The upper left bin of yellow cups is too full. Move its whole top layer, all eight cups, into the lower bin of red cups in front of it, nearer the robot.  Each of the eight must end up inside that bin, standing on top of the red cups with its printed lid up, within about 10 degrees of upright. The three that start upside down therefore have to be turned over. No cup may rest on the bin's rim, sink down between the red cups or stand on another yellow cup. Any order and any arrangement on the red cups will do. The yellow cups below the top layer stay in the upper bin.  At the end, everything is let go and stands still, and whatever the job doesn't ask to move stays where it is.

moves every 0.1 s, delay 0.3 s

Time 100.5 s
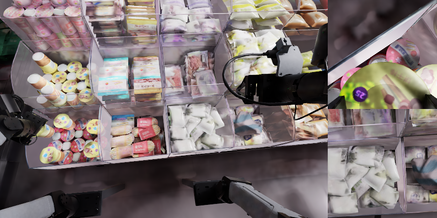C567 R570589305497587549600501505098 L376656295461588525545495589060

L501532481495498499490
L503530480494498498490
L503526481494499498490
L503523484494499498490
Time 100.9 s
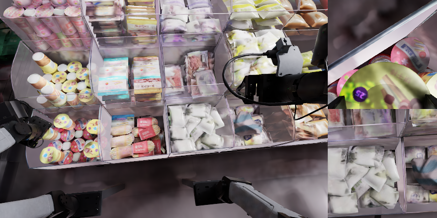C567 R570589305497587549600501505098 L375663294460589524544496590060

L503521484494500498490
L503521484494500498490
L503520484495500499490
L504521485495500498490
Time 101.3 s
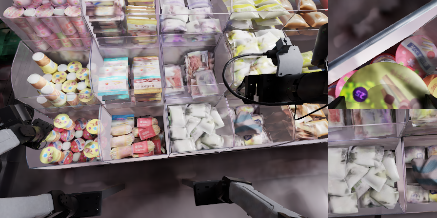C567 R570589305497587549600501505098 L375668293460589522543496590060

L505519484494500498490
L505516483494500498490
L505512484495501498490
L505511485495501499490
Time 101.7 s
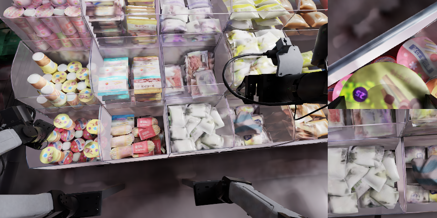C567 R570589305497587549600501505098 L374671293460589522542496591060

L506511485495501499490
L506511485495501499490
L505509488495501499490
L502505493497501499490
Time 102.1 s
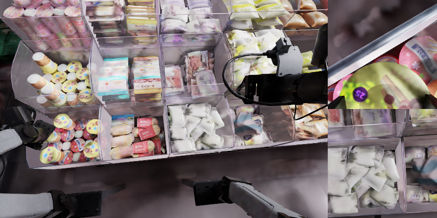C567 R570589305497587549600501505098 L374672292460589522542497591060

L501503496
L501503496
L501502496
L501502497
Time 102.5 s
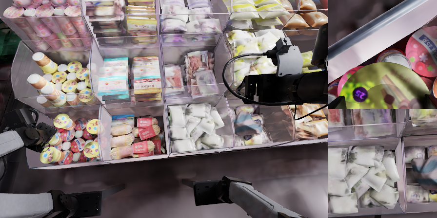C567 R570589305497587549600501505098 L375673290461590520543499590060

L501502497
L501502497
L501502498
L501501498
L501501498
hold
L500501499500500500522
L500500500500500500522
L501500500500500500514
